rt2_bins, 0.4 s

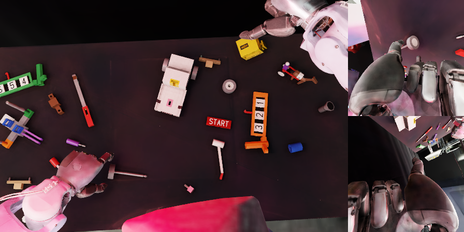R 588 -186 320, 27 53 -80, -96 11 -26, 94, tips -65 -36 198, -66 -149 200, -28 -75 101, -8 -76 93, 11 -84 84. L 282 221 66, -4 -16 -99, 97 -25 0, 61, tips -55 61 198, -55 134 198, -28 79 96, -7 80 91, 12 87 82. Camera 240 24 946, 20 -2 -98, -11 -99 0

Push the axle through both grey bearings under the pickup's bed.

0 128 128 128 128 128 128 0 128 128 128 128 128 128 128 128 128 128 128 128 128 128 128 128 127 121 128 128 128 98 128 128 128 128 128 128 128 128 128 128 128 128 128 128 128
